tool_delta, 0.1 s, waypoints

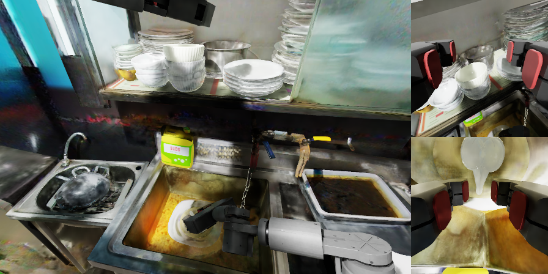R -55 839 534, -32 81 49, -84 0 -55, 56. L -51 13 487, 51 21 83, 79 28 -55, 106. Base. Head 0 35. Camera 876, 0 58 81, 100 0 0

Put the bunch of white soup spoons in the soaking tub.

R505501507500500500485 L500500500 B500500500 E500499
